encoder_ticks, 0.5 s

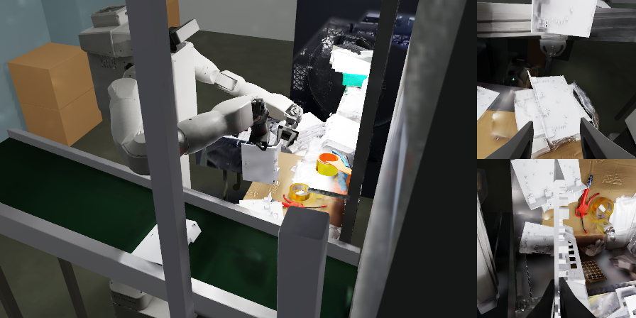R joints -93 -56 91 118 6 33 71, 498 -103 513, 9 28 -96, -12 96 27, 4. L joints 12 53 -25 -91 41 7 76, 494 226 326, -7 -96 -27, -98 1 20, 39. Camera 884 -1451 1418, -28 78 -56, 94 34 0
990,1411,3079,3388,2117,2425,2853,4,2185,2653,1764,1008,2510,2132,2915,39

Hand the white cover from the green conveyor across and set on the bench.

1142,1501,3049,3366,2282,2428,2685,0,2185,2653,1764,1008,2510,2132,2915,40
